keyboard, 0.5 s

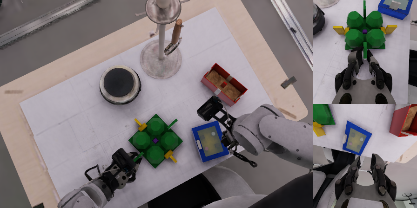R 221 914 76, -5 100 5, 73 0 68, 31. L -63 1001 0, 61 53 58, 69 0 -72, 8. Camera 1024, 0 98 18, 100 0 0

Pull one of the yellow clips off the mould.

R> a52 f6 s26 x1 L> x8
